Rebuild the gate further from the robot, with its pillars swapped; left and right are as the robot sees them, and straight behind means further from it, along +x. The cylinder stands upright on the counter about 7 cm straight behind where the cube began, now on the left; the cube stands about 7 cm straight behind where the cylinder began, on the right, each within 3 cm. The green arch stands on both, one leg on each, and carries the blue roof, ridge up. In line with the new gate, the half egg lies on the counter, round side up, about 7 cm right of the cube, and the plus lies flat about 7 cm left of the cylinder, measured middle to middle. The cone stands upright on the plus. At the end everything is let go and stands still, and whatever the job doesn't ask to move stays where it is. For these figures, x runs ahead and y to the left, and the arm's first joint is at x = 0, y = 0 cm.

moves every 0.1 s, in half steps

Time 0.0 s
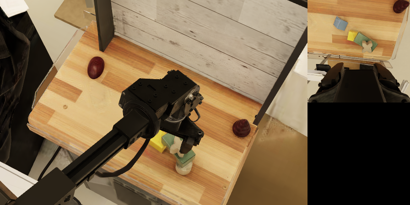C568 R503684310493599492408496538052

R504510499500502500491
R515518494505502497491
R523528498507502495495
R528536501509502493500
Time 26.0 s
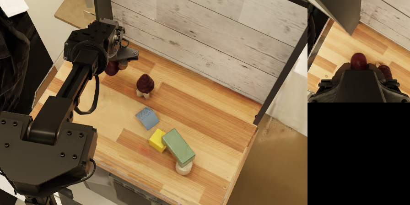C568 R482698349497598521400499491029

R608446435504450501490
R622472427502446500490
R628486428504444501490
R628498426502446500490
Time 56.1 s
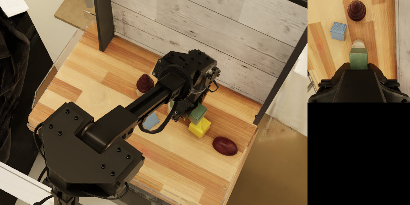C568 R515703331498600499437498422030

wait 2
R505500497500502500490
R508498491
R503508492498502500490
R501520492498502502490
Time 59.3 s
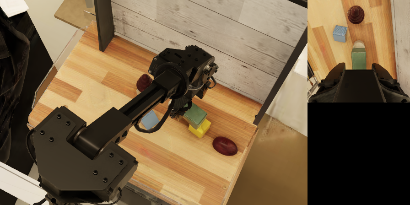C568 R513700332498600499433498426047

R433486501498516500500
R427494502500518500500
R432502505500514500500
R440510504500512500500
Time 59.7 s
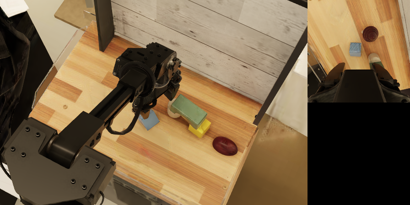C568 R499700331497600497423495436047

R463528504500508500500
R480542501
R492546497
R495548495
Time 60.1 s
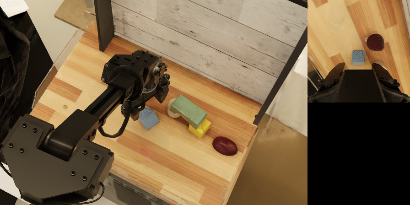C568 R496706332499600500422499438047

R494540497
R494530497
R500512500498502502500
R504502501500504500500
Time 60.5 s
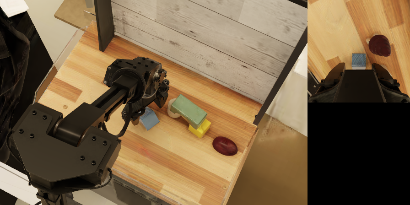C568 R496710332499600499422498438047

hold
hold
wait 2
R498508498498500502492
R498514498498500502492
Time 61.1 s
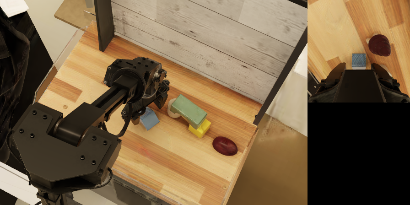C568 R496711332498600499421498438042

R499524496498500502495
R497528493
R495526495
R496524497
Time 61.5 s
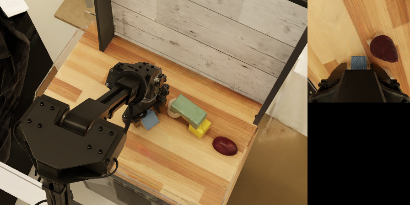C568 R496715332499600499421498438040

R498518498
R497512495
R500502500
R503498505502502500500
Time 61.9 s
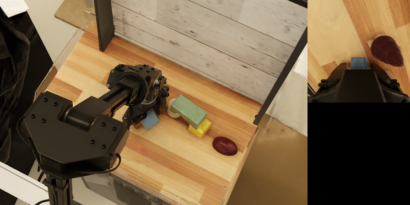C568 R496717332499600498421498439040

R501498504
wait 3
R500500500500500500477
R500500500500500500477
R500500500500500500488
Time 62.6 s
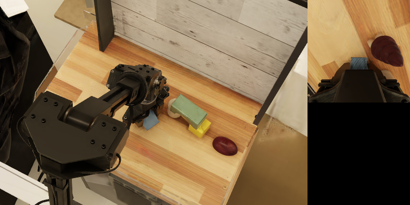C568 R496717332499600498421498439029

R500500500500500500489
R500500500500500500489
R500500500500500500489
R502484502
R503468507502500498490
R503448507
R501430504
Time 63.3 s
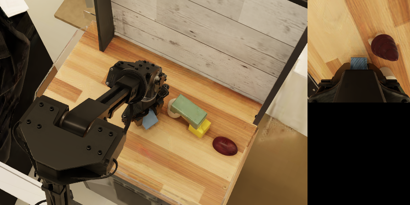C568 R495712331497600496421496439029

R512420504
R522420502504498499490
R541436499504488499490
R559452498502482498490
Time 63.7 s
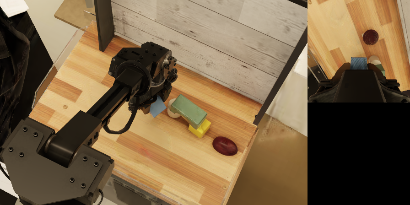C568 R500699332497600498425497434029

R568476495500482498490
R568496493500478500490
R558508491498482500490
R548518492498488502490
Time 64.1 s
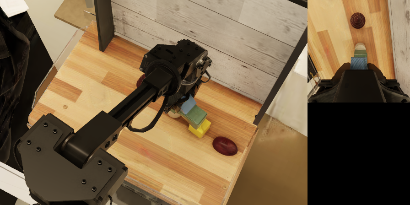C568 R513697332499600500435499424029

R525520494498492502490
R509518493
R498508498
R495500503
